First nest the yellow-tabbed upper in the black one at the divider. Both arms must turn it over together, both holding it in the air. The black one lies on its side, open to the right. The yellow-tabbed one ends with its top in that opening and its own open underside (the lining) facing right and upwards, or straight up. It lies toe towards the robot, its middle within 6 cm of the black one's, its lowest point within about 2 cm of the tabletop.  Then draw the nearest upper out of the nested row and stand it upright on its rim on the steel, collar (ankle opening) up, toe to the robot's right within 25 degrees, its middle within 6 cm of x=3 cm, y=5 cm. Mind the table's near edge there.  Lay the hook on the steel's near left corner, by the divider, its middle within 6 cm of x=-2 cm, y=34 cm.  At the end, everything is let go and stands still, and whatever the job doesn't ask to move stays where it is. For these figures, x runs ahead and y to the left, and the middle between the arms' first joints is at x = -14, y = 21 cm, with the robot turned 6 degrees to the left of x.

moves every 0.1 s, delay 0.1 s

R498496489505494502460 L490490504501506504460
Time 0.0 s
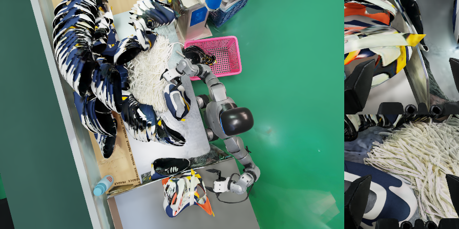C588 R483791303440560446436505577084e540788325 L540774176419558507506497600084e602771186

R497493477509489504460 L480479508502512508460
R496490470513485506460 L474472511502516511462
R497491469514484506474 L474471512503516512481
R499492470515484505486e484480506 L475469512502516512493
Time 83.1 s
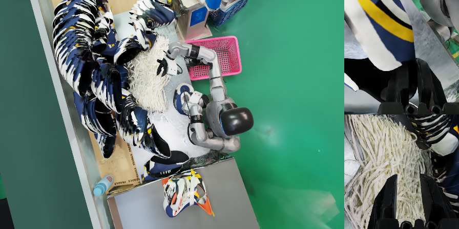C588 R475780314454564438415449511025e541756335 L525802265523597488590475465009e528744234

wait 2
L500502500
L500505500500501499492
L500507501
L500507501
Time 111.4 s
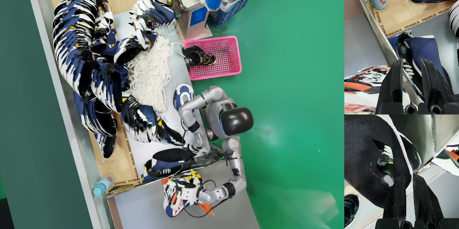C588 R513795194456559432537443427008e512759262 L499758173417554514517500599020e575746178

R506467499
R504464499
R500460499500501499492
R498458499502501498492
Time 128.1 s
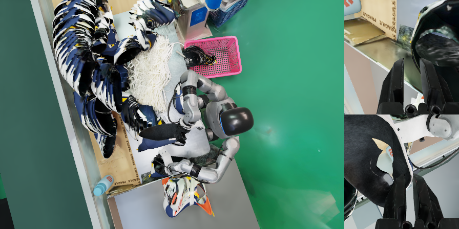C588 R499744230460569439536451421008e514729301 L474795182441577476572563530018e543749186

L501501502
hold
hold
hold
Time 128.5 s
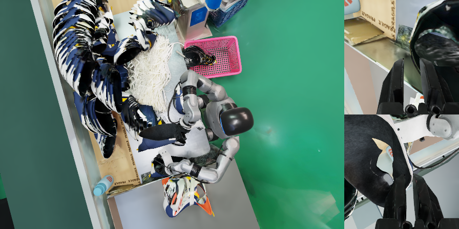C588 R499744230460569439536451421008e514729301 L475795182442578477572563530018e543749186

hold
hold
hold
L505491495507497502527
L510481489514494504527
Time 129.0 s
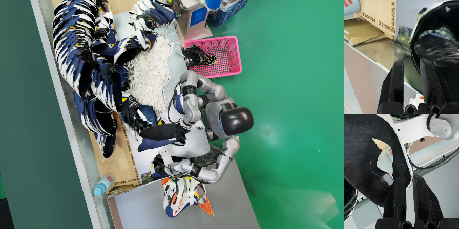C588 R499744230460569439536451421008e514729301 L475794182441578477571563532024e544749185

L513474488519492504514
L511473492520494505500
L511473493520493505500
L511474494520493505500
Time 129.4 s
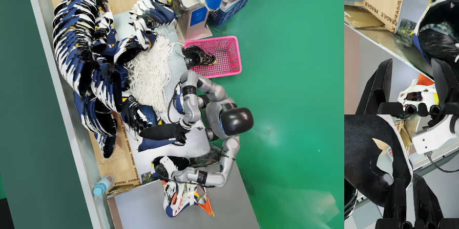C588 R499744230460569439536451421008e514729301 L480786177439578487563558552044e551747182

L510474497520493505500
L511475497520493505500
L511476498521492505500
L511476497521492505500
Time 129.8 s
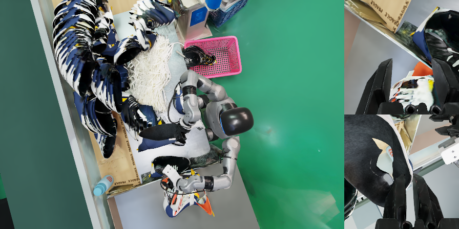C588 R499744230460569439536451421008e514729301 L484777174434576498553547570044e558746180

L511478498521492505500
L511478498521492505500
L511479498521492505500
L511480498521492505500
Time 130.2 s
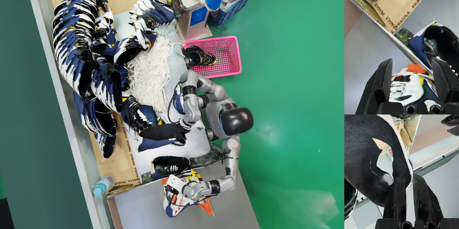C588 R499744230460569439536451421008e514729301 L488769172429570508541532586044e562745179

L511481498521492505500
L511481499521493505500
L511481499521493504500
L510481499521493504500
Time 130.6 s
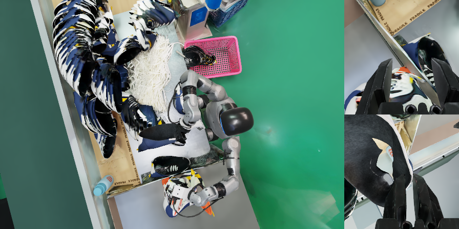C588 R499744230460569439536451421008e514729301 L493762169423562516529512595044e566745179

L506489500514495503500e502504498
L503496502507498501500e500505498
L500499503
L499498502
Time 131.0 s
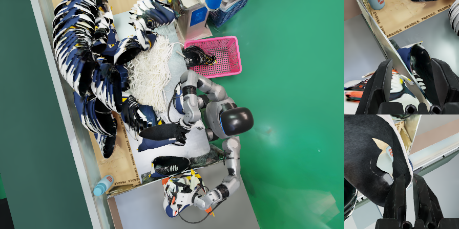C588 R499744230460569439536451421008e514729301 L495758169419556520522498597044e567746178

L499502502
L499504502
L499503501
L500502501
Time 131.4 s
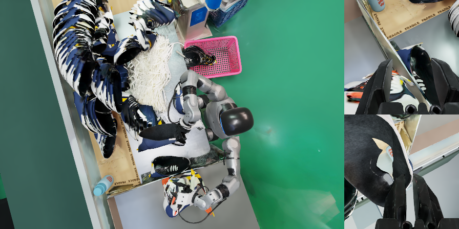C588 R499744230460569439536451421008e514729301 L495757169419556520523499597044e567746178

hold
hold
hold
hold
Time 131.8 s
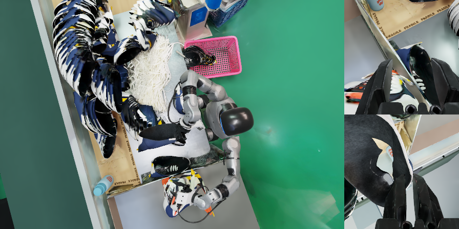C588 R499744230460569439536451421008e514729300 L495758169420556520523499597044e567746178

R505502486502501500492
R511504472503501500492
R512505464504502499492
R503502478503504500492
R503502478503503500492
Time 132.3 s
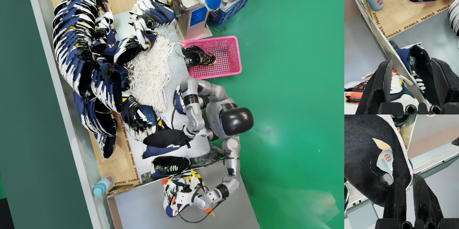C588 R504746221462571441538454420008e514727291 L495758169420556520523499597044e567746178

R506504473504503500492
R511505465505502499492
R503502478502504499492
R503505480503504499492
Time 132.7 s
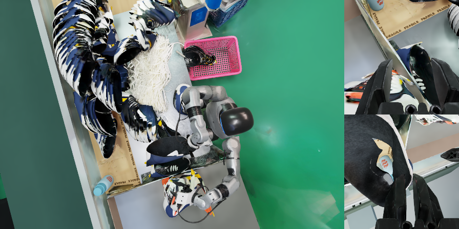C588 R509748210462575446537458417008e517725279 L495758169420556520523499597044e567746178

R508510477505503499492
R515514470507502499492
R506508481504503500492
R506510482505503499492
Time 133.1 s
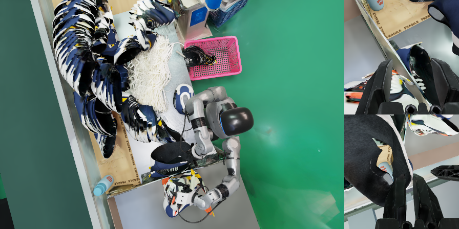C588 R514752201462579451536464414008e522725267 L495758169420556520523499597044e567746178

R509514479507503499492e521504472
R514518473508502498492e529509463
R509523480507504498492
R505529485506506497492
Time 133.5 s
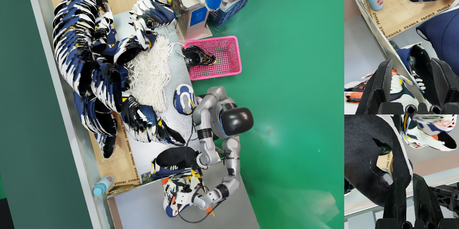C588 R520759192463583459535471411008e529728256 L495758169420556520523499597044e567746178

R502523492505505498492
R500525494505506498492
R499530495505506497492
R498524497503505498492
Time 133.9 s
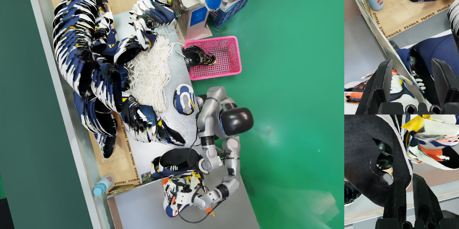C588 R524769188464587466531477408008e535734249 L495758169420556520523499597044e567746178

R494521498502505499492
R493521497502505499492
R493519498502504499492
R490514499501502502492
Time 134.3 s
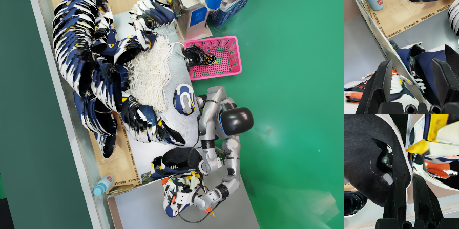C588 R525778187466589472527481406008e537740246 L495758169420556520523499597044e567746178

R489513500501501503492
R491514500501500504492
R492509501501500503492
R492508501501500503492
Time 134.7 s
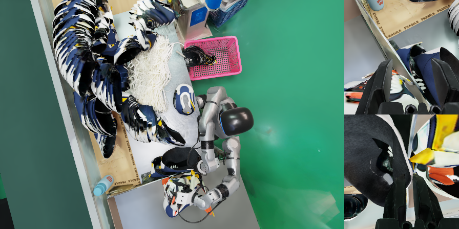C588 R524783186465589472528482406008e537743245 L495758169420556520523499597044e567746178

R493508501501500503492
R493508501501500503492
R493507501500500503492
R494507501500500503492
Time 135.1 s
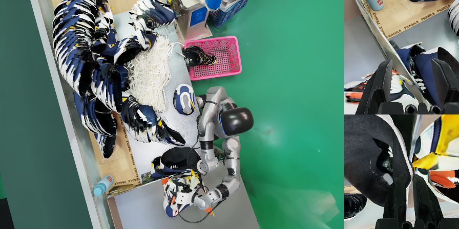C588 R523786186463589472529483406008e537744245 L495758169420556520523499597044e567746178

R494507502501500503492
R492505502501501503492
R493504501
R494502501
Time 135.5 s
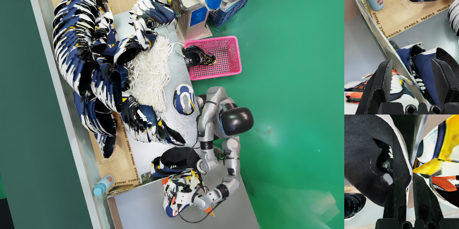C588 R523788186462588473531484406008e536745245 L495758169420556520523499597044e567746178

R494500501
R494500502
R494500502
R494500501
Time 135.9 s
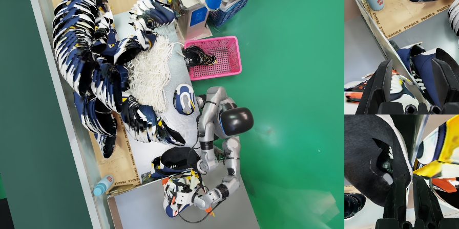C588 R523788186462588473531484406008e537745244 L495758169420556520523499597044e567746178

R495499501
R496499500
hold
hold
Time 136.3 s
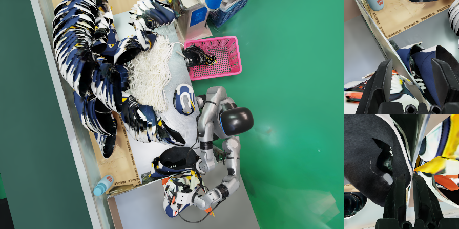C588 R521788186461588473530484406008e536745245 L495758169420556520523499597044e567746178

hold
hold
R501499502498499500492
R502497504496498500492
R504498506495498500492
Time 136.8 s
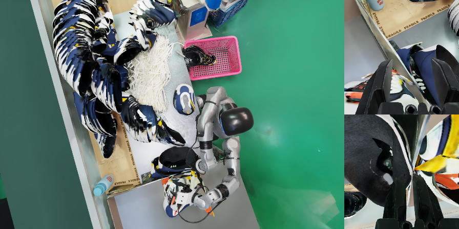C588 R521788187461587472530483406008e535744245 L495758169420556520523499597044e567746178

R506499505494498499492
R506498505494498499492
R505498504495498499492
R505500503494497501492
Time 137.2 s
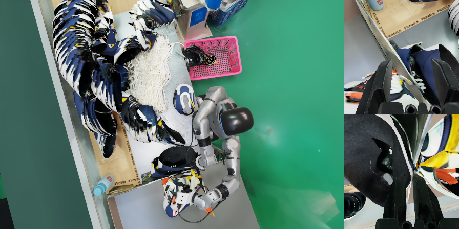C588 R521787189461586466531477408008e529740249 L495758169420556520523499597044e567746178

R505502503493498502492
R504502503493498502492
R504503501496499502492
R503504500498499503492
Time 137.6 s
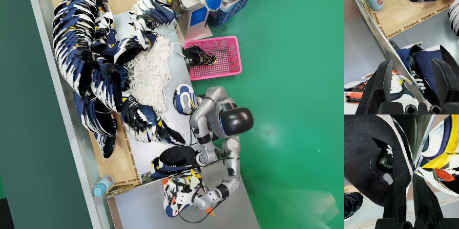C588 R522788190461582459534471410008e527739251 L495758169420556520523499597044e567746178

R502505499499499503492
R502506498499499503492
R502504498
R502504498499500502492
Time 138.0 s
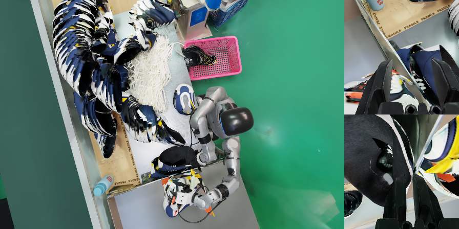C588 R522790190458581458535472411008e527740251 L495758169420556520523499597044e567746178

R501504497499500502492
R501505497500499502492
R500504496500499502492
R501502497
